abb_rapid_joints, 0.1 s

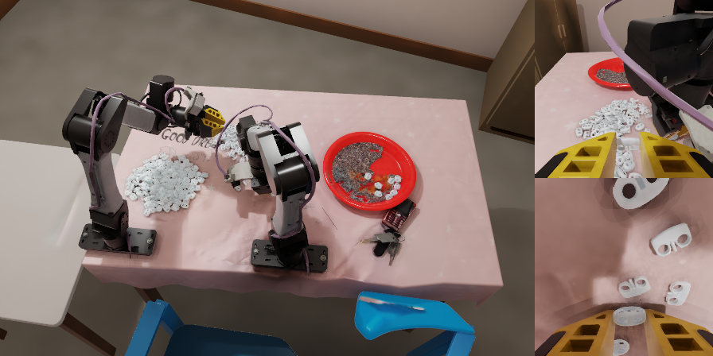R joints 26 91 43 -44 5 -74, 209 -142 11, 2 -9 -100, 98 18 0, 20. L joints -13 104 46 27 80 29, 309 -10 149, -7 -99 -9, -100 7 2, 16. Camera -462 -222 1162, 52 6 -85, 10 -99 0
T_ROB_R: MoveAbsJ [26.5,90.7,43.0,-43.8,4.9,-74.0], vmax, fine, tool0;
T_ROB_R: g_MoveTo 20.3;
T_ROB_L: MoveAbsJ [-13.3,104.5,46.3,27.3,79.6,29.3], vmax, fine, tool0;
T_ROB_L: g_MoveTo 15.9;

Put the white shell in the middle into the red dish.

T_ROB_R: MoveAbsJ [22.5,83.7,45.4,-50.6,-1.1,-73.7], vmax, fine, tool0;
T_ROB_R: g_MoveTo 12.9;
T_ROB_L: g_MoveTo 10.3;
